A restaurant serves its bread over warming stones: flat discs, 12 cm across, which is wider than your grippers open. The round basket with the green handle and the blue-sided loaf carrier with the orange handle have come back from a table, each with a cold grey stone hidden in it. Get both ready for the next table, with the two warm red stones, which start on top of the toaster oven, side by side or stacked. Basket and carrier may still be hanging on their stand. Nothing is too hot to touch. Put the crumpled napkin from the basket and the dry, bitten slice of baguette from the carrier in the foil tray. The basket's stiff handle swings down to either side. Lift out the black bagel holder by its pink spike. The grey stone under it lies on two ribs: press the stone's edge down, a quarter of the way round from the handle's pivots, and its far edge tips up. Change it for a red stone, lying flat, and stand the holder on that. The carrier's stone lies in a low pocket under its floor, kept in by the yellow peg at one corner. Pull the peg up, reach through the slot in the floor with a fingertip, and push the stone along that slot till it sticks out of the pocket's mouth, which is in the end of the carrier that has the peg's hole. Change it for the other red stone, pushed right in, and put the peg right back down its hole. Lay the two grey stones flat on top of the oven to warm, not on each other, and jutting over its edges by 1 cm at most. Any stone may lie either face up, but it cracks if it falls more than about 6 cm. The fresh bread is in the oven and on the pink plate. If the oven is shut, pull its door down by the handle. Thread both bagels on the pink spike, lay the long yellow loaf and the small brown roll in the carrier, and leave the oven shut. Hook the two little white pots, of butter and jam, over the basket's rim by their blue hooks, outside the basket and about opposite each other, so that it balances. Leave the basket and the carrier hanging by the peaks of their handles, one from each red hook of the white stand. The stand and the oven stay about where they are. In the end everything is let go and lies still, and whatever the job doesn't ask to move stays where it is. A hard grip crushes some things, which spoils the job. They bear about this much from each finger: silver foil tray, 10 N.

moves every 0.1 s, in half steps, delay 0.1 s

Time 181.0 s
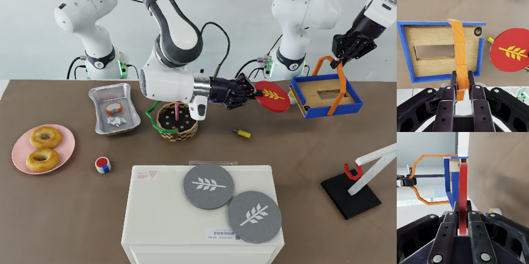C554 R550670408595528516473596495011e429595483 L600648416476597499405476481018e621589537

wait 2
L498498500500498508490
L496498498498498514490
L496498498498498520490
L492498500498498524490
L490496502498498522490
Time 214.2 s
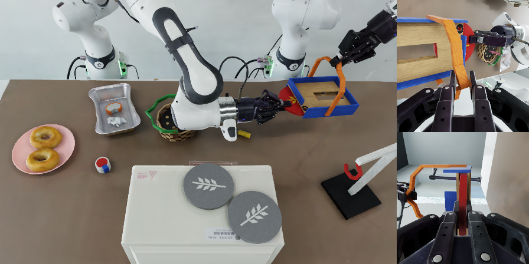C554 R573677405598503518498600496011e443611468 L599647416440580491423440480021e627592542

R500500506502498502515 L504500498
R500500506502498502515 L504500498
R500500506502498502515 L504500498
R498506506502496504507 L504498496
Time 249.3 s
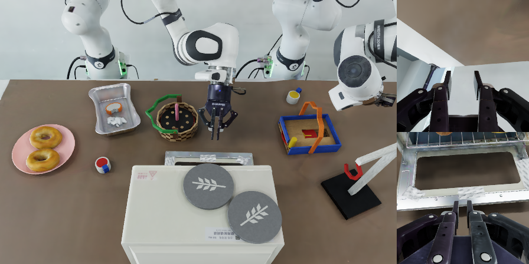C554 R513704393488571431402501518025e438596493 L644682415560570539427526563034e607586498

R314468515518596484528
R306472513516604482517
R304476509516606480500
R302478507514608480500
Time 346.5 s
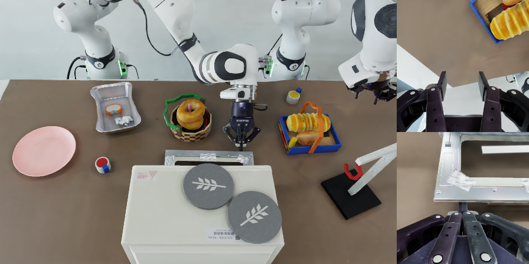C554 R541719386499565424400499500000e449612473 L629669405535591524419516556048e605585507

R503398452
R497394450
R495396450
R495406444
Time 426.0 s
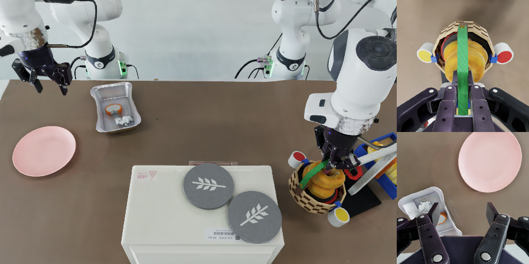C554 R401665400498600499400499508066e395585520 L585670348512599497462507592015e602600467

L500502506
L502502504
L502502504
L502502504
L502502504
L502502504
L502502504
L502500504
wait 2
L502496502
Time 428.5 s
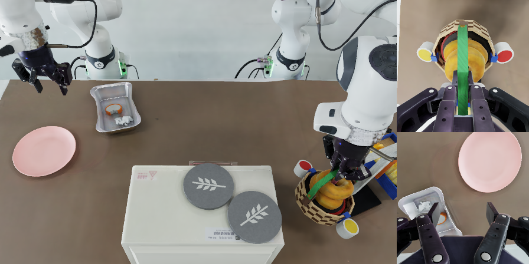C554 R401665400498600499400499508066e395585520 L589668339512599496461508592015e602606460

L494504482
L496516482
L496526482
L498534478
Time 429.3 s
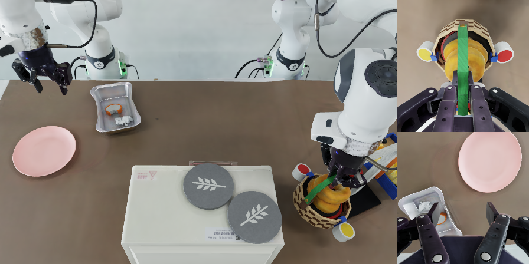C554 R401665400498600499400499508066e395585520 L589675338514599499462506592015e601609457

L498506486506500494490
L498508486508500494490
L498508486508500494490
L498508486508500494490
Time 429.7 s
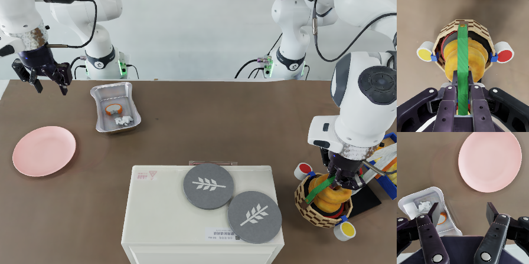C554 R401665400498600499400499508066e395585520 L589675339517598503462504592015e600612454

L498510486508500494490
L498510486508500494490
L498510488508500494490
L498510488508500494490
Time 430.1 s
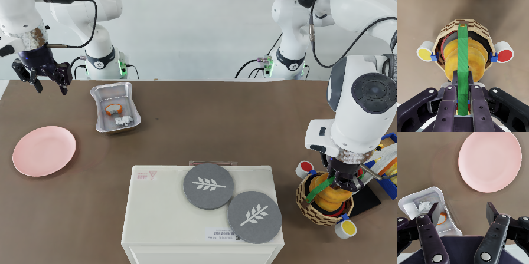C554 R401665400498600499400499508066e395585520 L589675339521597507462502592015e598616451

L498512488508500494490
L498512488508500494490
L498512488508500496490
L498510486
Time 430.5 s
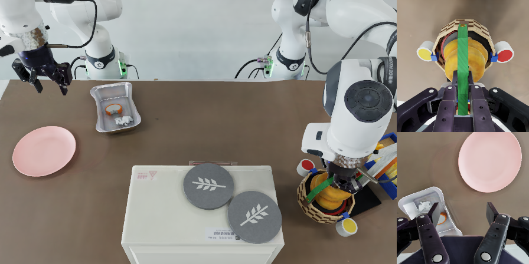C554 R401665400498600499400499508066e395585520 L590676339524596510461500592015e597619449

L498510486
L500510488
L500508490
L500508492500502500514
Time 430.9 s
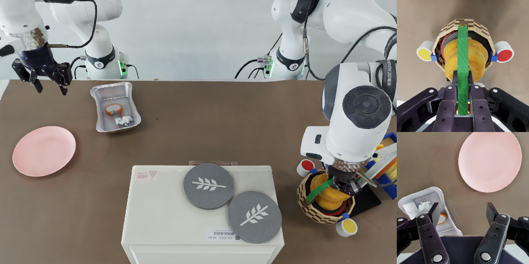C554 R401665400498600499400499508066e395585520 L589676339525596512461498592015e595623446

L498508494500500500510
L498506496500500500510
L498504498
L500504498
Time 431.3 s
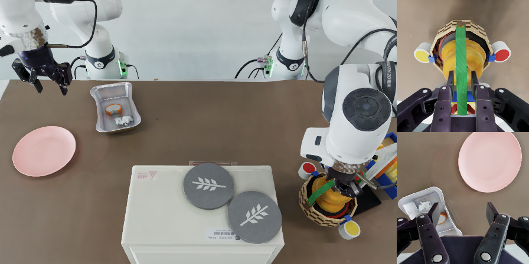C554 R401665400498600499400499508066e395585520 L589677338525596512462498592026e595625445

hold
hold
hold
hold
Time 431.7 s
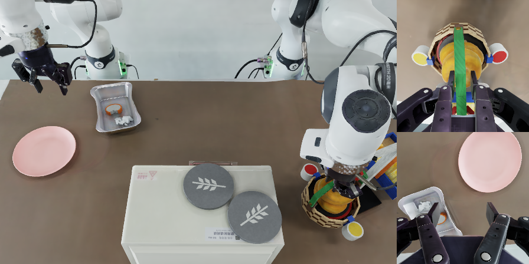C554 R401665400498600499400499508066e395585520 L589677338525596512462498592025e595626445

hold
L500502500500500500521
L500502500500500500521
L500486504500500500520
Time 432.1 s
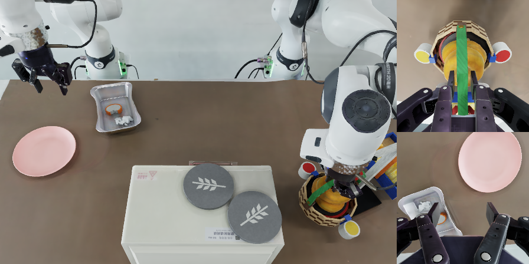C554 R401665400498600499400499508066e395585520 L589677338525596512462498592031e595626445

L502470508500500500508
L502452514
L502438520
L500438522
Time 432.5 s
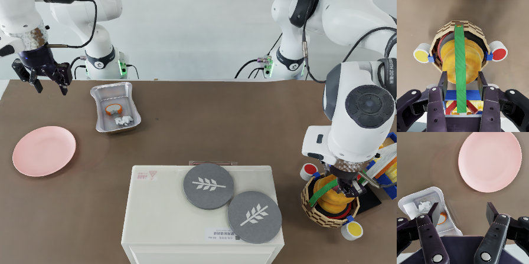C554 R401665400498600499400499508066e395585520 L590673338525596512462498592045e595626445

L500442522
L500460516
L502476512
L502488510
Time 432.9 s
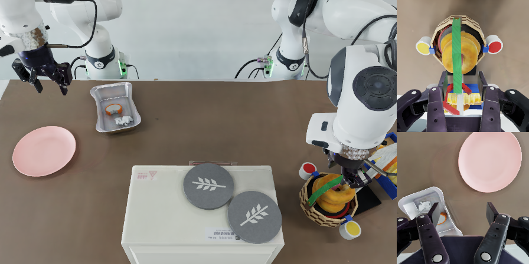C554 R401665400499600499400499508066e395585520 L590667340524596512462499592045e594625445

L502494508
L502494508
L502494508
L502494508
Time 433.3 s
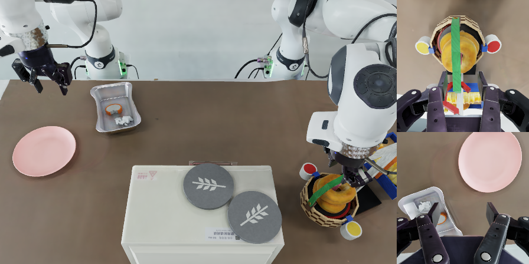C554 R401665400499600499400499508066e395585520 L590666340525596512462498592045e594625445

L500494506
L500494504
L500496504
hold
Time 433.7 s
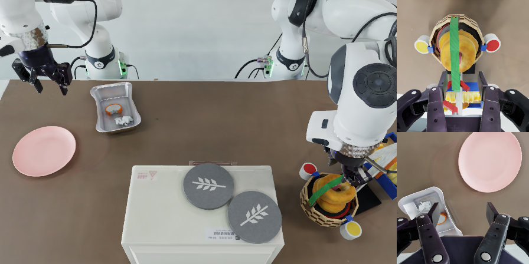C554 R401665400499600499400499508066e395585520 L590666341525596512462498592045e594625445

hold
hold
hold
hold
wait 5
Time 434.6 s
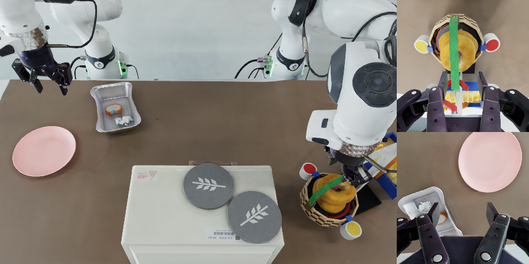C554 R401665400499600499400499508066e395585520 L590666341525596512462498592045e594625445

hold
hold
hold
hold
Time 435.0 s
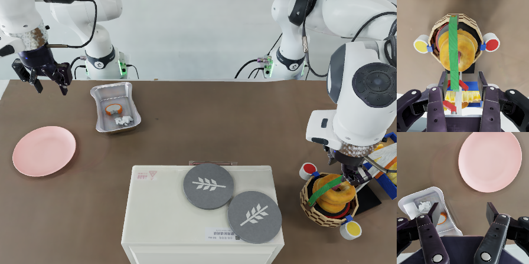C554 R401665400499600499400499508066e395585520 L590666341525596513462498592045e594624446

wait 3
L490498514
L479494530
L465486557500500502540
L453480583500498502540
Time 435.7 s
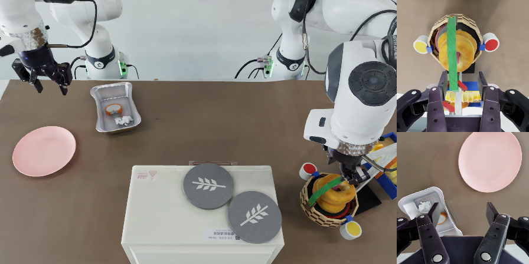C554 R401665400499600499400499508066e395585520 L588666343526596512463499593046e594619450

L438472611500496504540
L430468631500496504530
L434470635500494504518
L438474629500494504505
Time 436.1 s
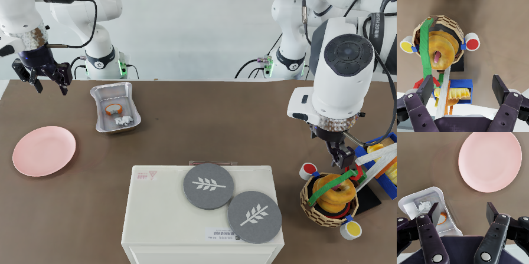C554 R401665400499600499400499508066e395585520 L581661355527595512464499593085e595607460

L450484603498494506500
L457492575498494506500
L469500543498494506500
L474504520498496506500
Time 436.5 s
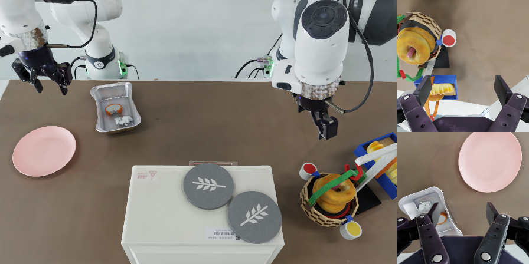C554 R401665400499600499400499508066e395585520 L576657371528595512464499593088e596596474

L476506506498496508500
L476504498498494508500
L476502498498494508500
L476498496498494508500
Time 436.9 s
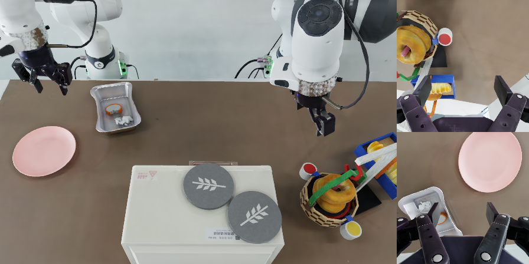C554 R401665400499600499400499508066e395585520 L576658372529595512464499593088e596595476

L480498496498496508500
L486496496
L490496496
L496496498
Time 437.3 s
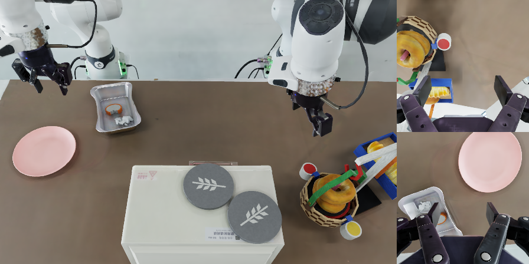C554 R401665400499600499400499508066e395585520 L573658372525596512462499592088e596595476

L498496498
L500496496
L500496496
L502498498
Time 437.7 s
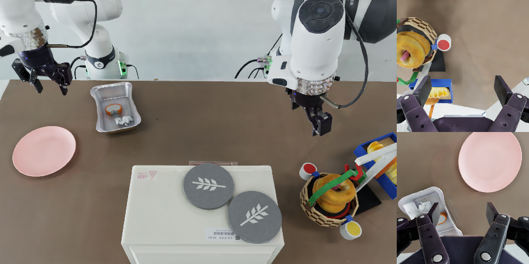C554 R401665400499600499400499508066e395585520 L573658372525596511462499592088e596595476

hold
hold
hold
hold
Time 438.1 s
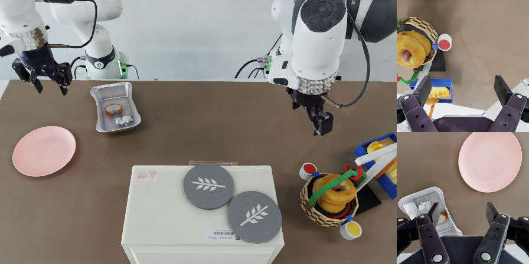C554 R401665401499600499400499508066e395585520 L573657372524596511461499592088e596595476

hold
hold
hold
hold
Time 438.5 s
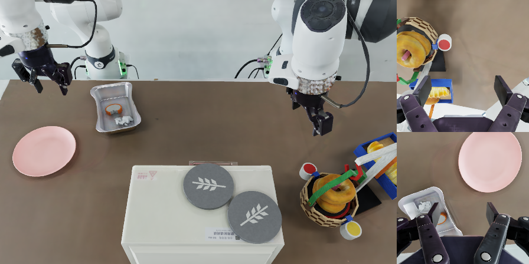C554 R401665401499600499400499508066e395585520 L573657372524596511462499592088e596595476

hold
hold
hold
hold
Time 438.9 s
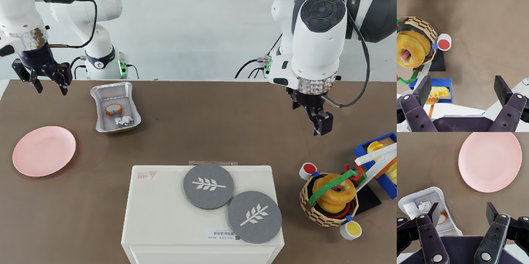C554 R401665401499600499400499508066e395585520 L573657372525596512461499592088e596595476

hold
hold
hold
hold
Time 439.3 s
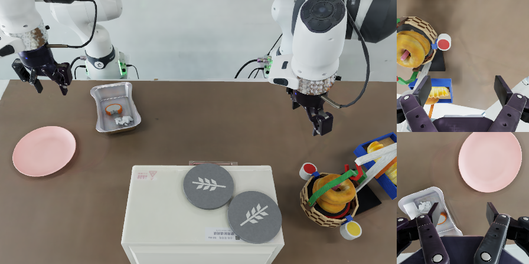C554 R401665401499600499400499508066e395585520 L573657372525596512461499592088e596595476

done
